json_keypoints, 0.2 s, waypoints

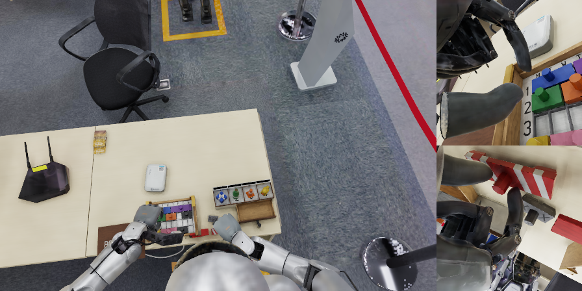R 316 -20 21, 15 -16 -98, 57 82 -5, 20, tips -43 150 33, -11 169 84, -19 120 31, -40 123 35, -59 115 34. L 355 221 85, 6 3 -100, -97 25 -5, 20, tips 44 -120 84, 40 -148 118, 16 -111 61, -1 -116 67, -23 -112 66. Camera 35 -6 1305, 46 -1 -89, -6 -100 -2
{"right": {"points": [298.7, -0.6, 137.8, 305.1, -35.9, 21.6, 327.5, -3.3, 19.7], "thumb": [-43.3, 150.1, 33.4], "index": [-11.3, 169.0, 83.7], "middle": [-19.2, 120.3, 30.5], "ring": [-39.7, 123.0, 35.3], "little": [-58.9, 115.1, 34.3]}, "left": {"points": [347.7, 217.1, 204.2, 335.5, 226.1, 83.5, 374.0, 216.0, 85.5], "thumb": [44.5, -120.1, 83.6], "index": [40.1, -147.6, 118.2], "middle": [16.1, -110.7, 60.7], "ring": [-1.3, -115.6, 67.1], "little": [-22.6, -112.3, 65.9]}}

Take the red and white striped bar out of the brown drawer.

{"right": {"points": [299.4, -1.6, 138.7, 305.0, -38.1, 22.5, 329.3, -3.0, 20.5], "thumb": [-43.1, 150.2, 33.4], "index": [-11.2, 168.6, 83.6]}, "left": {"points": [347.8, 217.2, 204.1, 333.5, 226.7, 83.3, 376.1, 215.4, 85.4], "thumb": [44.5, -120.3, 82.9], "index": [40.1, -147.4, 118.2], "middle": [16.1, -110.8, 60.6]}}
